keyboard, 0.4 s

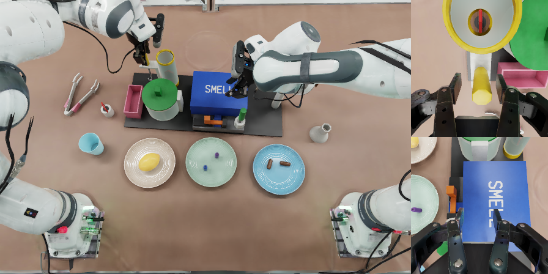R 77 839 495, -52 85 4, 8 0 100, 46. L -243 858 642, 0 100 -1, -7 -1 -100, 49. Camera 1034, -1 94 34, 100 1 0

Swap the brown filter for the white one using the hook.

L> w1 x1
